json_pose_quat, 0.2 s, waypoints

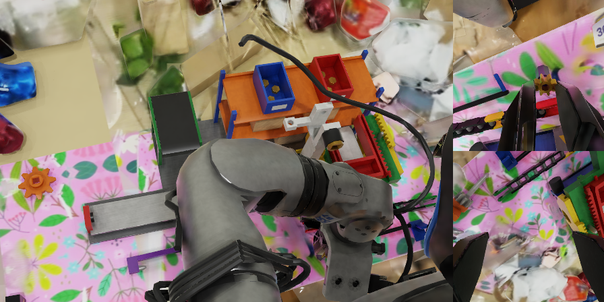R 191 -235 141, 15 12 -98, 55 82 18, 70. L 154 -59 32, -1 0 -100, 40 92 -1, 17. Camera 20 194 715, 40 -21 -89, -28 -95 10
{"right": {"position": [0.191, -0.235, 0.141], "rotation": [0.052, 0.293, 0.951, 0.081], "gripper": 0.070}, "left": {"position": [0.154, -0.059, 0.032], "rotation": [0.004, -0.202, -0.979, 0.002], "gripper": 0.017}}

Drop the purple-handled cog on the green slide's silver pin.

{"right": {"position": [0.189, -0.232, 0.140], "rotation": [0.046, 0.293, 0.951, 0.085]}, "left": {"position": [0.153, -0.061, 0.068], "rotation": [-0.003, -0.203, -0.979, 0.002], "gripper": 0.005}}
